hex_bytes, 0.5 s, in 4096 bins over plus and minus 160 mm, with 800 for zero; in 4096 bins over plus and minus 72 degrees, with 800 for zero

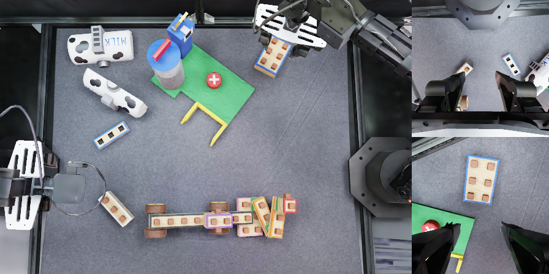R 169 694 288, 1 100 -2, 94 -1 -35, 50. L -316 651 -13, 2 100 0, 4 0 100, 53. Camera 844, 0 99 12, 100 0 0

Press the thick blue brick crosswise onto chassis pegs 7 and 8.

8E37EEB5C8128108700E07F78018068007FF800000
